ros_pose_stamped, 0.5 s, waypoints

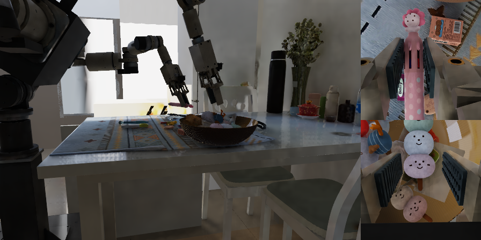R 548 -259 149, 34 3 -94, 9 -100 0, 37. L 509 -4 115, 28 -44 -85, -84 -55 1, 16. Camera 273 -960 214, 22 96 -17, 98 -22 0
right_pose: {position: {x: 0.5485, y: -0.2590, z: 0.1491}, orientation: {x: -0.984, y: -0.045, z: -0.171, w: 0.006}}
right_gripper: {position: 0.0365}
left_pose: {position: {x: 0.5085, y: -0.0042, z: 0.1152}, orientation: {x: 0.847, y: -0.456, z: 0.239, w: 0.132}}
left_gripper: {position: 0.0164}

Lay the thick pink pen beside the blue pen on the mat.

right_pose: {position: {x: 0.5484, y: -0.2591, z: 0.1489}, orientation: {x: -0.984, y: -0.045, z: -0.171, w: 0.005}}
right_gripper: {position: 0.0359}
left_pose: {position: {x: 0.5096, y: -0.0034, z: 0.1844}, orientation: {x: 0.846, y: -0.458, z: 0.240, w: 0.130}}
left_gripper: {position: 0.0086}
